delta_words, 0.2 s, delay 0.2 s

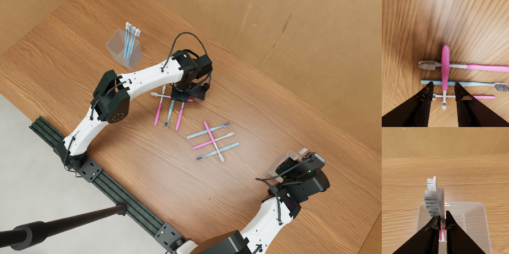R 372 815 89, 48 68 55, 75 1 -66, 4. L -36 903 372, -11 99 1, -17 -1 -98, 35. Camera 946, 1 97 26, 100 -1 0

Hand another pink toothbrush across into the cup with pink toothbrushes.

R tipaway 0 close 4 L left 1 down 19 near 5 tipaway 0 open 1
